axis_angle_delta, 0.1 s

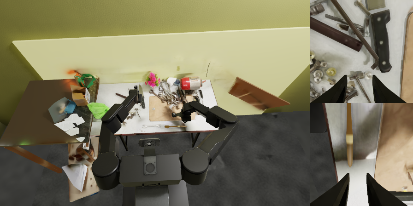R 445 -263 77, 0 0 -100, 100 -1 0, 25. L 643 118 80, 21 0 -98, -5 -100 -1, 37. Camera -195 -30 1263, 57 0 -82, -4 -100 -2

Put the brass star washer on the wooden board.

right position: 0.0 0.0 0.0; gripper: 2.5
left position: -0.2 5.4 -1.6; rotation: -0.03 0.32 0.95 12.5; gripper: 3.7
